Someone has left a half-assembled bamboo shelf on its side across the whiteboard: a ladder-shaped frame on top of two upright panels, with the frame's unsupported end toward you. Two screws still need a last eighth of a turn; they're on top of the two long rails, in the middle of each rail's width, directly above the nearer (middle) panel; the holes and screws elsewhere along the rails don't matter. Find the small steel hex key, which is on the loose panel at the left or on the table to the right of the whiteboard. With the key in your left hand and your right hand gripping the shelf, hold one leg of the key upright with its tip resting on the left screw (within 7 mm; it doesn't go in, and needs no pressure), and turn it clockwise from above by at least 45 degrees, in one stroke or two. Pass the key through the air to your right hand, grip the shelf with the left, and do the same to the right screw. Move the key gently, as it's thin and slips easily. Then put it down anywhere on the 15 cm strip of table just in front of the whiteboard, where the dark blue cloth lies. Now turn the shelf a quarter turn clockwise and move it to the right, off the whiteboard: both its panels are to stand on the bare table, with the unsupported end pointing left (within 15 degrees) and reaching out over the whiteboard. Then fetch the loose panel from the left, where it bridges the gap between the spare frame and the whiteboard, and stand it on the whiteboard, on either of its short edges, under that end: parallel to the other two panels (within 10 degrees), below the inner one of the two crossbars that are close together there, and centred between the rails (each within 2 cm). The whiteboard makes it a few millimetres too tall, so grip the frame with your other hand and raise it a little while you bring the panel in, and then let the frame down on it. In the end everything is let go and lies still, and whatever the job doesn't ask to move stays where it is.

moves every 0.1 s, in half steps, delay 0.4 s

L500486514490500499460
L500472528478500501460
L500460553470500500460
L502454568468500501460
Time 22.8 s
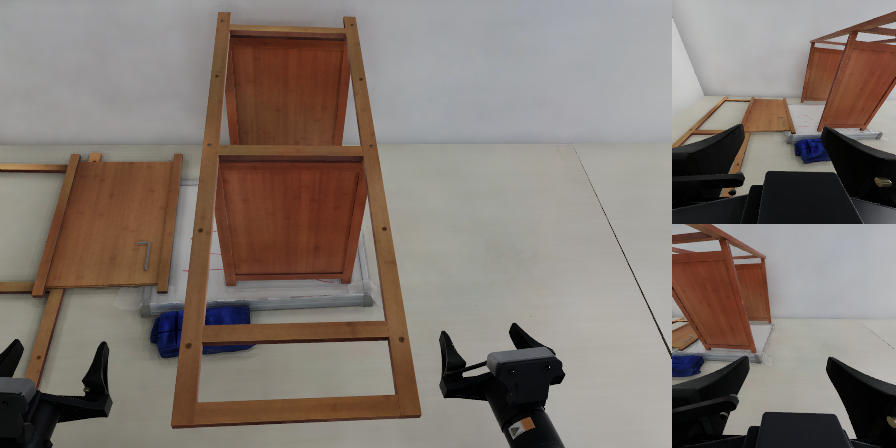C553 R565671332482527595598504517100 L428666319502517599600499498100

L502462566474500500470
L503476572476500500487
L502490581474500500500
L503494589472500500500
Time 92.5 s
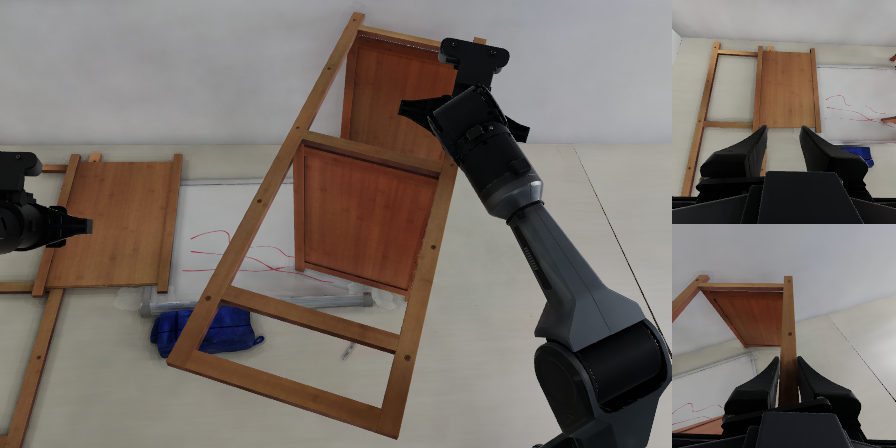C553 R556629393523565573596496472021 L411665363497582557600500505042

R569456490516522502490
R577456491516524502490
R585456489516526502490
R570458492516522502490
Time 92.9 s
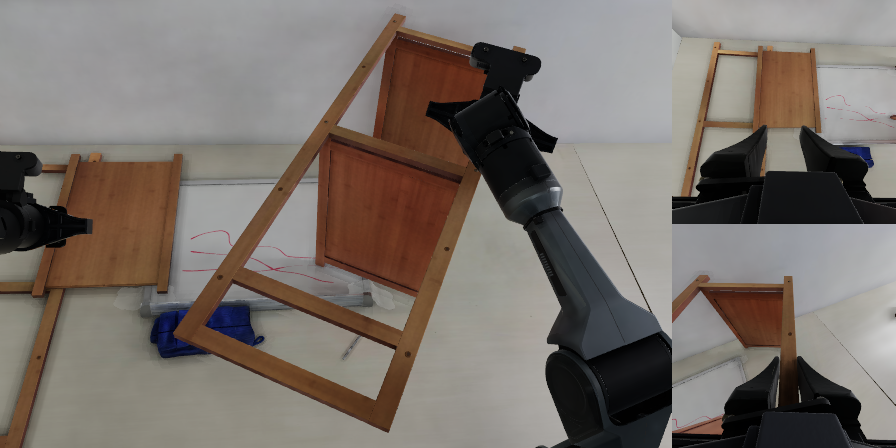C553 R567629390533564569592496460021 L411665363497582557600500505042

R576458493516526502490
R582460496516530500490
R566460498516522500490
R579462498516526498490
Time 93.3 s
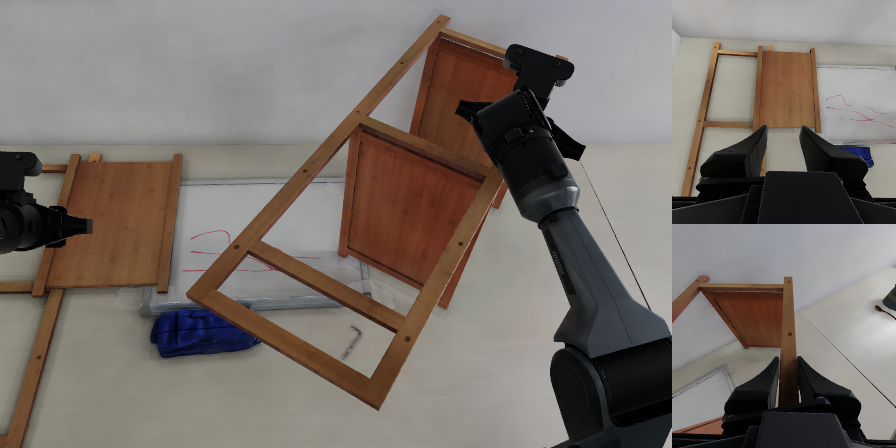C553 R578629389541564565586496449021 L411665363497582557600500505042

R581466500516526496490
R565468503516522498490
R557476500516522498490
R548480497514518500490
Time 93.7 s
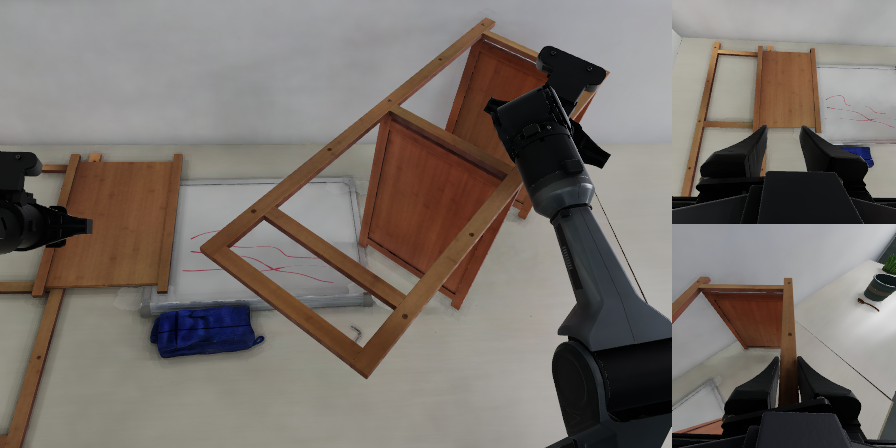C553 R589629388549564559578497438021 L411665363497582557600500505042

R542484498514518500490
R532482499514512500490
R524486500514508498490
R520490501512506498490
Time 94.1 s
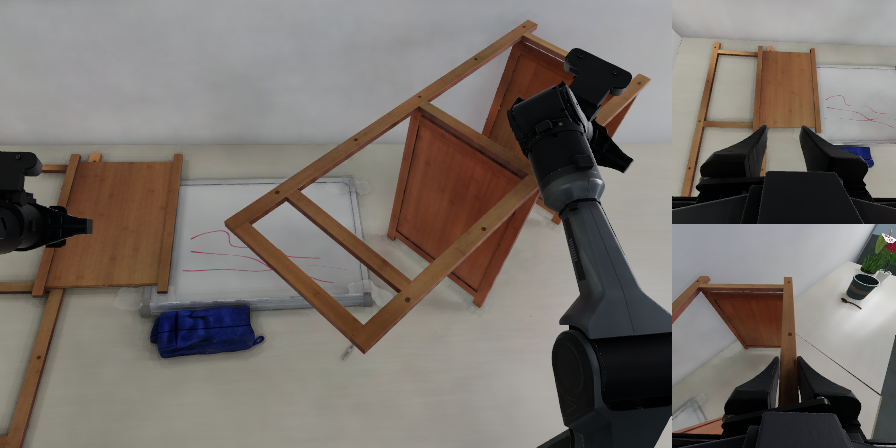C553 R598629388557562554571496430021 L411665363497582557600500505042

R518492501510504497490
R516490502508504497490
R512494502507502495490
R512498500505500495490
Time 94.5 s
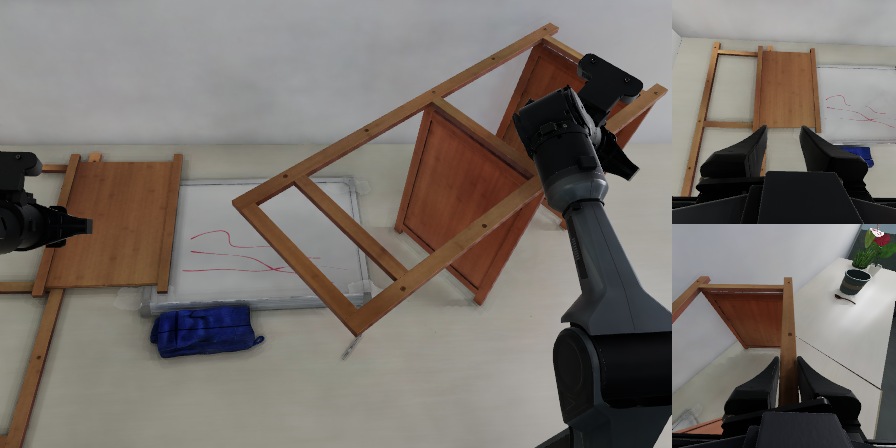C553 R602631387560562551566498425021 L411665363497582557600500505042

R512504500506500497490
R510504501
R510502501
R510502501
